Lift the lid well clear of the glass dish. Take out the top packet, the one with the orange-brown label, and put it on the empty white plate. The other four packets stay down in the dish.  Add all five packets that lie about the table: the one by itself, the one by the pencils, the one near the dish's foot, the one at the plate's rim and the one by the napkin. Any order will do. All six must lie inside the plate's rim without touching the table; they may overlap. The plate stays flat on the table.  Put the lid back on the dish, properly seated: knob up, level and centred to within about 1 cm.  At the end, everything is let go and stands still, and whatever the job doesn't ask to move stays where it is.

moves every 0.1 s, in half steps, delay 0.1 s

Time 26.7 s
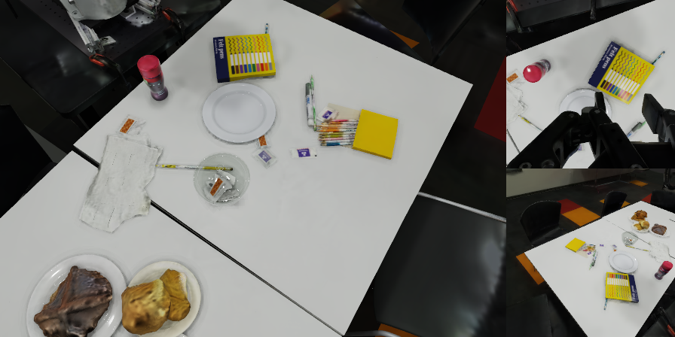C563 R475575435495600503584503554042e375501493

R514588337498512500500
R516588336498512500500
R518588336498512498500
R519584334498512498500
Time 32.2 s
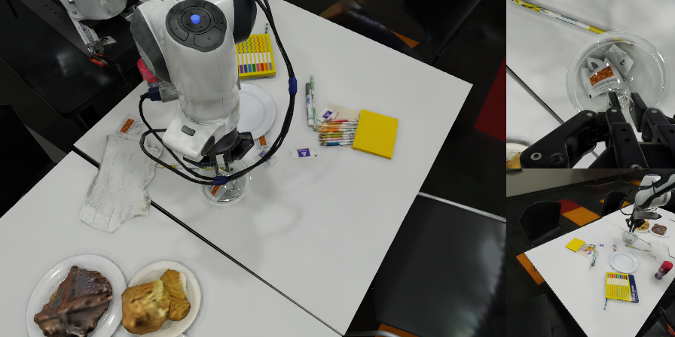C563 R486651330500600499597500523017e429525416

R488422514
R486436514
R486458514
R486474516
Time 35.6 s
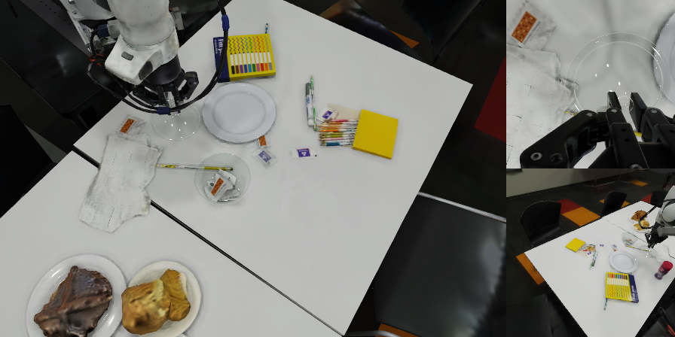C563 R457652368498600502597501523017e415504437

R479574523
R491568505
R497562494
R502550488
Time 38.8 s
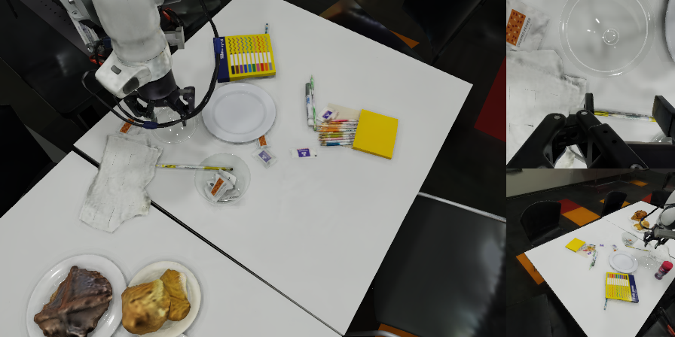C563 R456655358502600498600498498060e418508431

R595520368506596503500
R609528380506594503500
R614530389506590503500
R597532412505574505500
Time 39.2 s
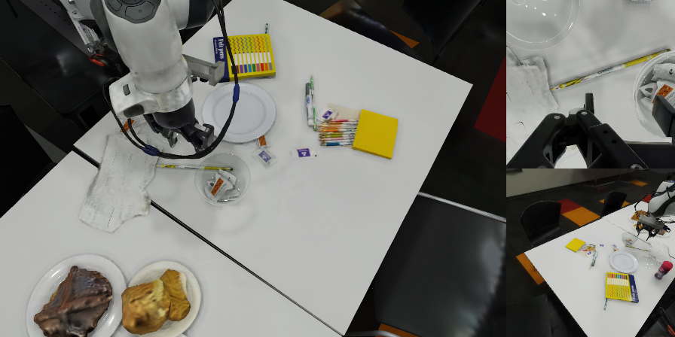C563 R469654341502600498589497454061e425516424

R579532429505560505500
R550534453505540505500
R526536470505524505500
R508530483505514505500
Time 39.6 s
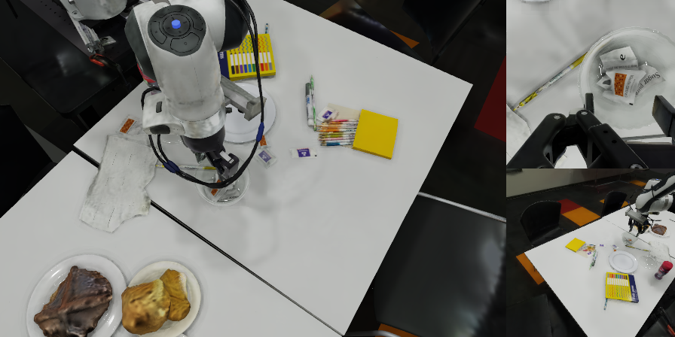C563 R481656331502600498573497432061e433525419

R499522492505510505500
R497514496505508503500
R498510500505508503500
R498508502505506503500
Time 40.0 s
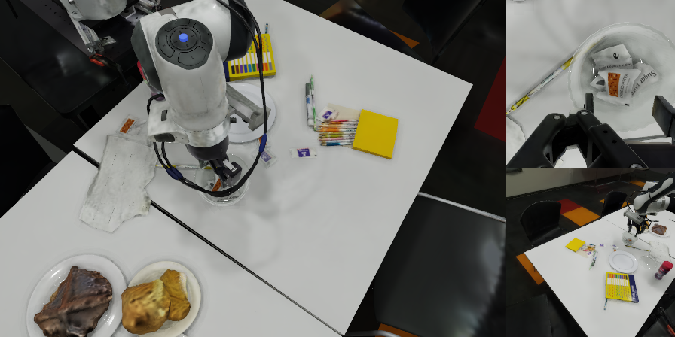C563 R482659329502600499572498430061e435528417

R497508505505506503500
R496508503503504504500
R498508500
R500506500
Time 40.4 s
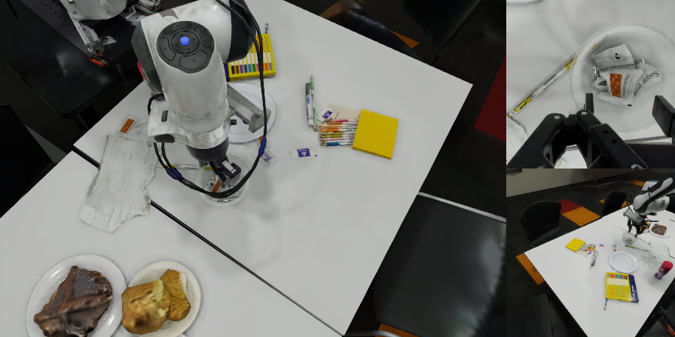C563 R482659329500600500570500429061e435528417

hold
hold
hold
hold
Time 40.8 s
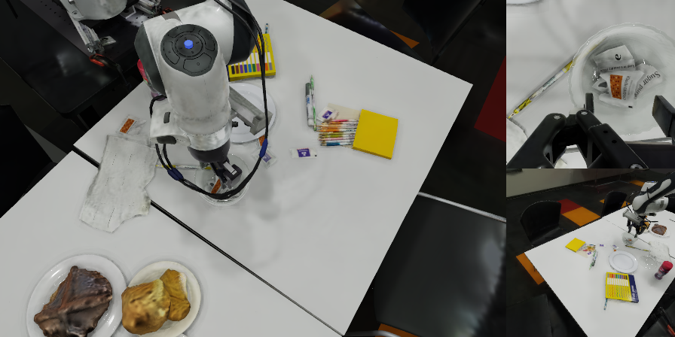C563 R482660329500600500570500428061e436529417

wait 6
R502510500500498500500
R504520497500494500500
R508546497500492500500
R511568492500488500500
R513574490498490498500
R514570488497492496500
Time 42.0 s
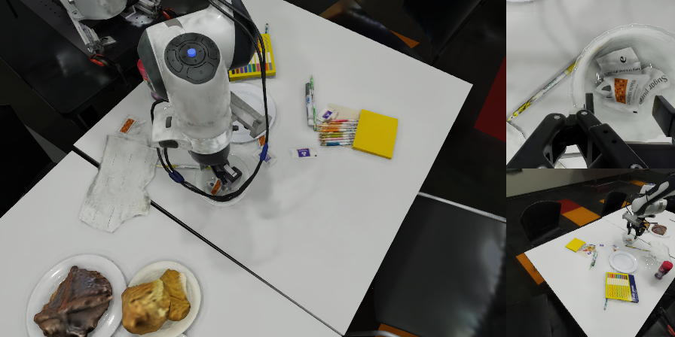C563 R481664330498600502571502430061e437531416

R514554486497494496500
R512540486497494494500
R512524486497496494500
R512514486497496494500
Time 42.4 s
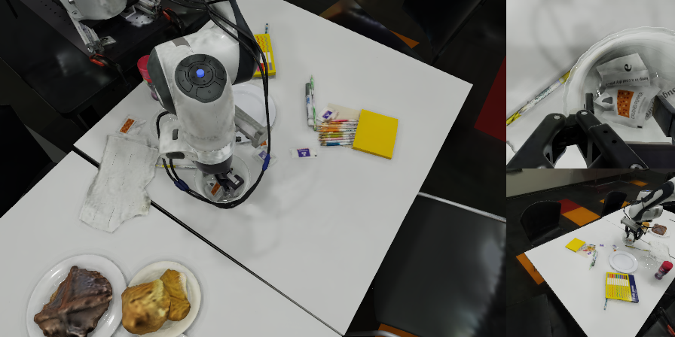C563 R482672330497600502572503431061e439536414

R512510488497496494460
R511508488497496494460
R509508491497496494460
R507510493497496494460
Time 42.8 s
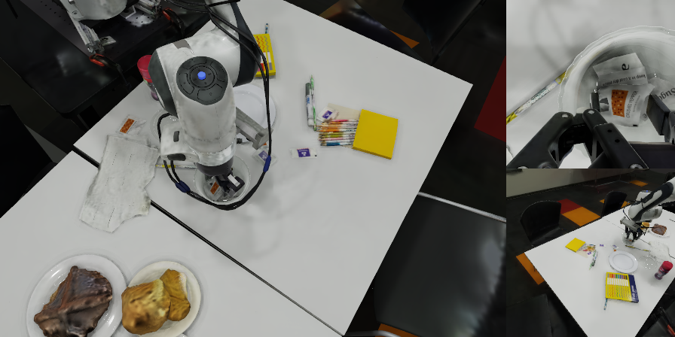C563 R482672330497600501572503431050e439537413

R507510495497498494460
R504508497497498496460
R502508500
R500508502
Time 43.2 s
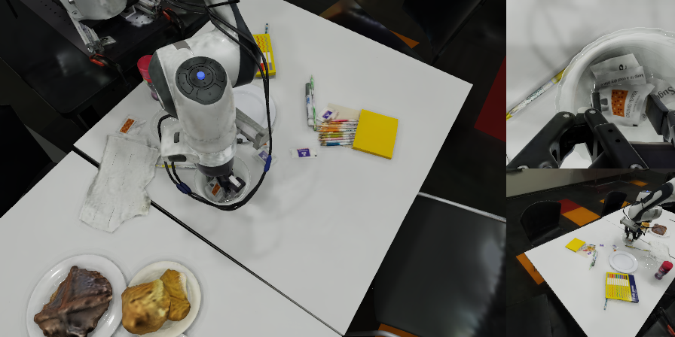C563 R483673329498600500573501432049e439537413

R500496502
R500486502
R500456502
R500428502
R499410504
R493404509
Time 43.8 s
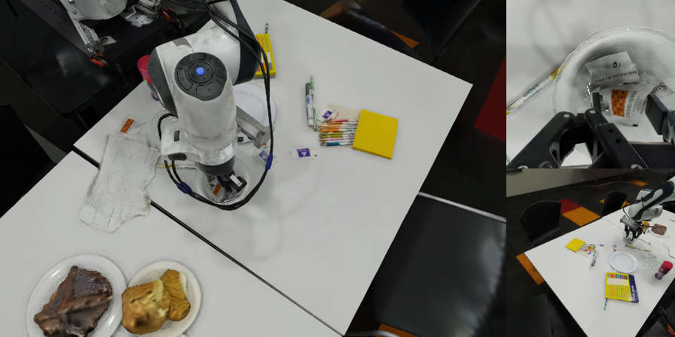C563 R484669328500600499573500432048e438536414

R486420516
R480440519
R477464523
R477480523
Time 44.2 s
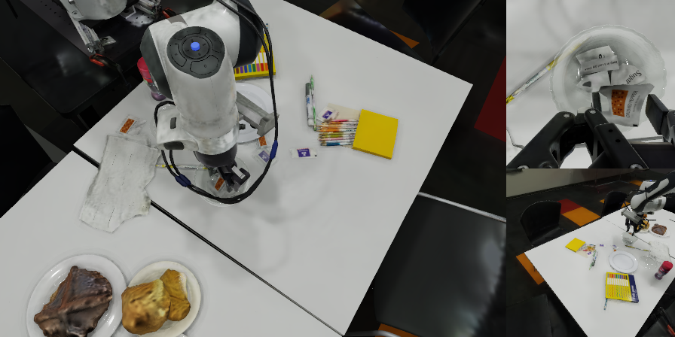C563 R486659326502600499573498432048e436531416

R477488523
R477490521
R478488519
R478488519
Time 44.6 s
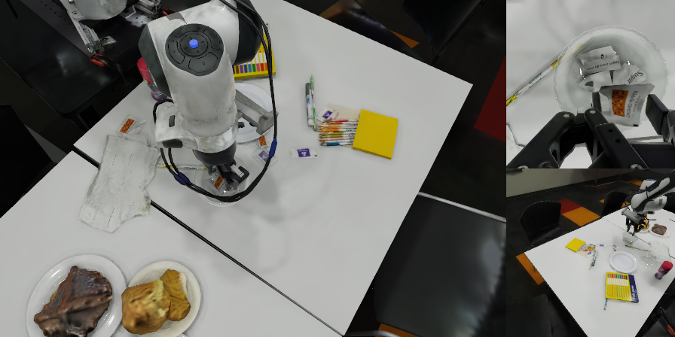C563 R485658327501600499573498432049e436530416

R482488517
R488488514
R493492509
R499496504
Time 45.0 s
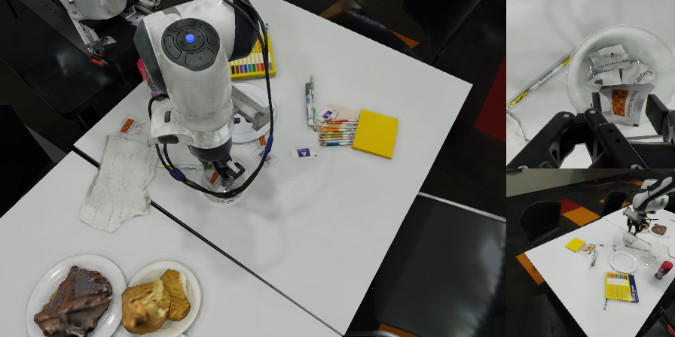C563 R483657329500600500573500432049e435528417

hold
R502504498
R501504496
R501504496
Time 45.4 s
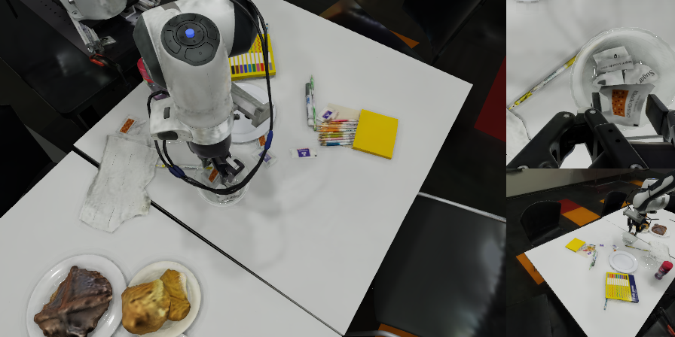C563 R483656330499600500574500432049e435527418

R501504496
R501504496
R503504495
R503504495500502498460
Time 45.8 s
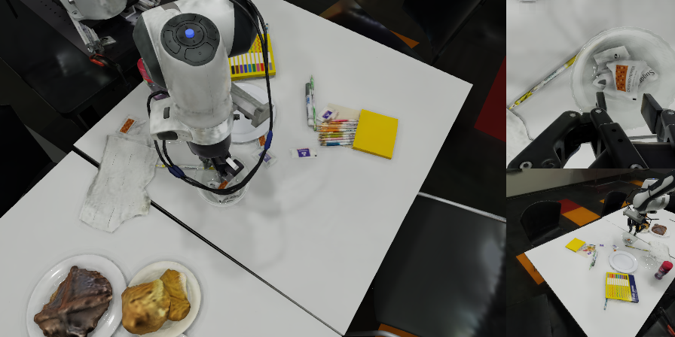C563 R482656330499600500574500432037e435527418

R503504495500502498468
R500500500500500500475
R500500500500500500481
R500500500500500500488
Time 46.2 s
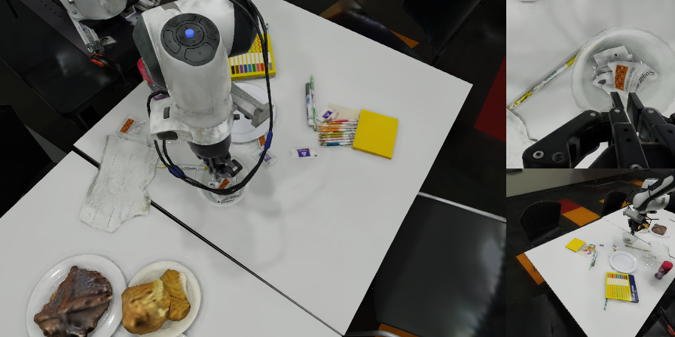C563 R482656330499600500574500432008e435527418

hold
hold
hold
R510506501500510500540
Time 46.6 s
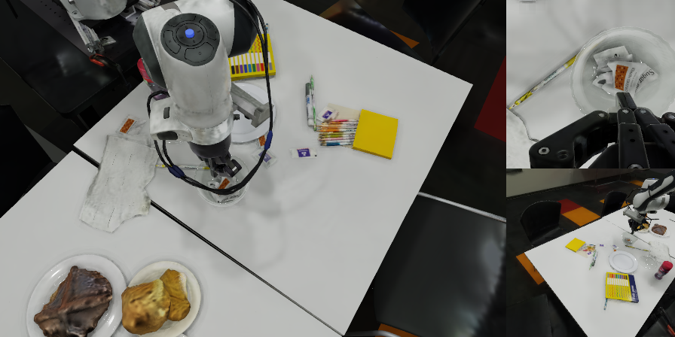C563 R482656330499600500574500432000e435527418

R520512501500522500540
R522518501500520500540
R522526499500514498540
R519522493500510498540
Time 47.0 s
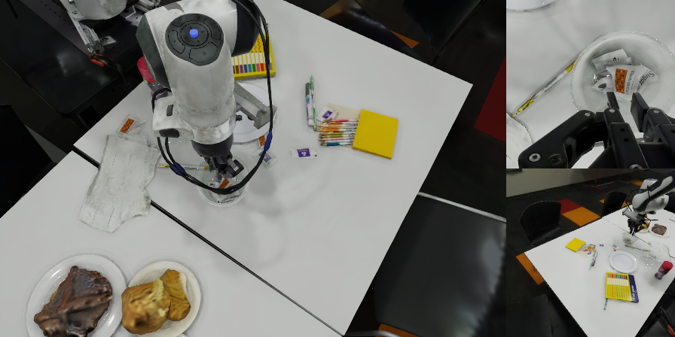C563 R483657331499600500570501428024e436528418

R514516488500508498532
R514510486499506496523
R514506486499504496515
R514504488499504496506
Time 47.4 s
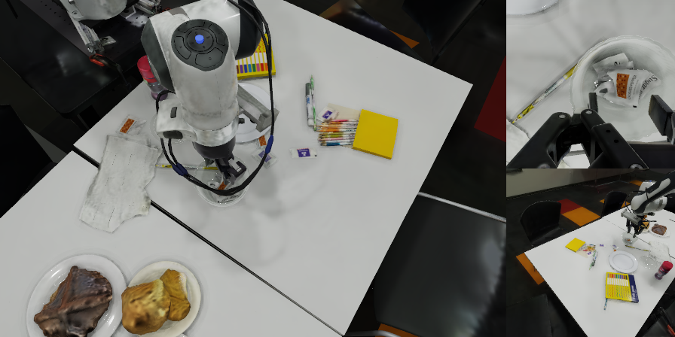C563 R484659331498600501568502427057e437529418

R515504490499504496500
R511504490
R507504495
R503504495
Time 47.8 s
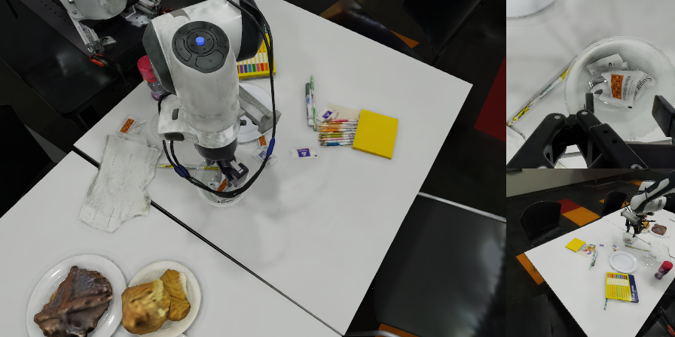C563 R485659330499600501568501426060e437530417

hold
hold
hold
hold
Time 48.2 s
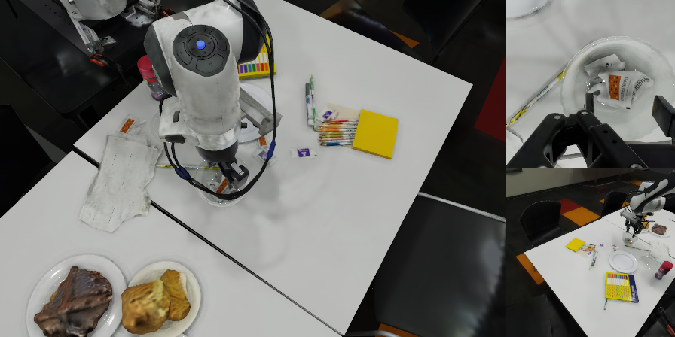C563 R486660330500600501567501426060e437530417

hold
R502510500500504500500
R504522497500508500500
R507548495498510500500
R509570493498510500500
R509572493498508500500
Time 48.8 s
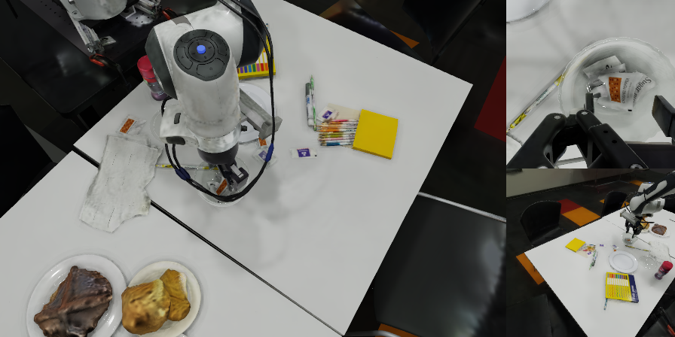C563 R486663329500600501564501423060e438532416

R509566493
R509548493
R509532495
R510516497
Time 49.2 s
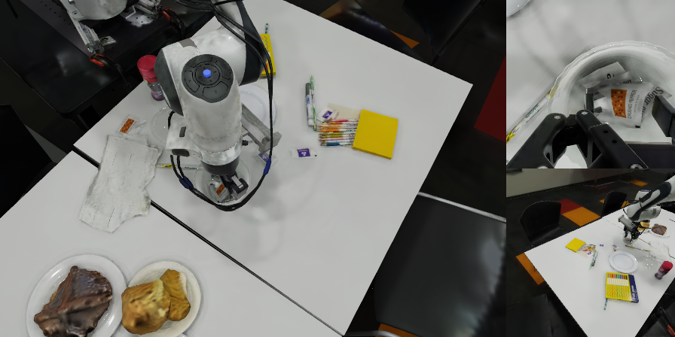C563 R486672329499600500562501422060e440538414

R508508497
R508504499500500498460
R506504499500500498460
R506504501500500498460
